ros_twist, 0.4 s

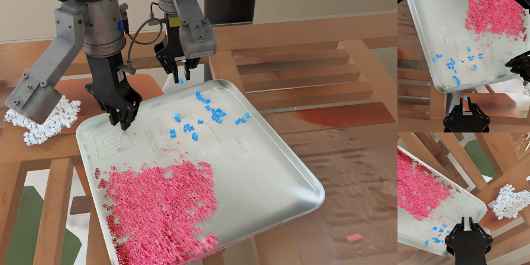R 471 -102 29, 0 -1 -100, -35 -94 1, 14. L 320 -39 14, 0 0 -100, 47 -88 0, 15. Camera 828 114 432, -65 -16 -74, -22 98 -1

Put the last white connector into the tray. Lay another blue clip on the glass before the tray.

right_twist: {linear: {x: -0.059, y: -0.088, z: 0.066}, angular: {x: 0.00, y: 0.00, z: 0.28}}
right_gripper: {position: 0.014}
left_twist: {linear: {x: 0.020, y: 0.012, z: 0.038}, angular: {x: -0.01, y: -0.01, z: -0.08}}
left_gripper: {position: 0.015}
